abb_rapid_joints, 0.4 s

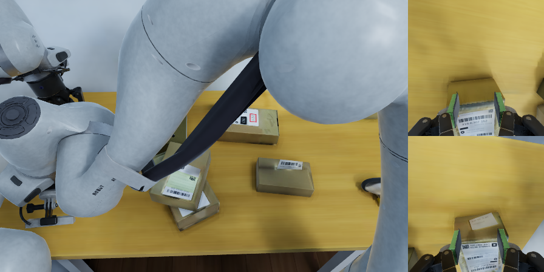R joints 43 28 25 -115 -40 150 -91, 256 301 102, 22 17 -96, -19 97 13, 56. L joints -1 9 10 -135 -15 138 10, 485 357 104, -6 -15 -99, 21 -97 14, 55. Camera -104 -6 716, 65 -3 -76, -3 -100 1
T_ROB_R: MoveAbsJ [43.5,28.3,25.0,-114.8,-40.5,150.0,-90.6], vmax, fine, tool0;
T_ROB_R: g_MoveTo 56.0;
T_ROB_L: MoveAbsJ [-1.4,9.5,9.9,-135.0,-14.9,138.4,9.6], vmax, fine, tool0;
T_ROB_L: g_MoveTo 54.8;

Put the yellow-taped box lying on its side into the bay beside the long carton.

T_ROB_R: MoveAbsJ [43.6,29.0,24.8,-113.8,-41.2,150.3,-91.3], vmax, fine, tool0;
T_ROB_R: g_MoveTo 55.6;
